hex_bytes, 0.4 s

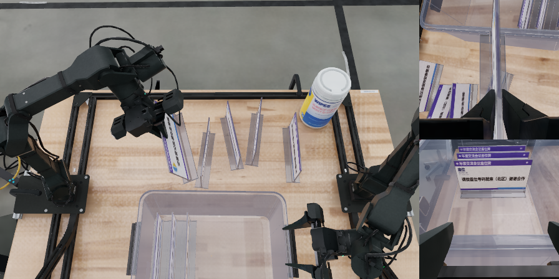R 196 849 125, -88 47 1, 1 0 100, 80. L -112 734 375, 47 82 -34, -88 41 -22, 4. Camera 1037, 0 90 44, 100 0 0

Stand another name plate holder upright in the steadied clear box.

7FE800801800800800000A1D7DF8F7769853845FFF
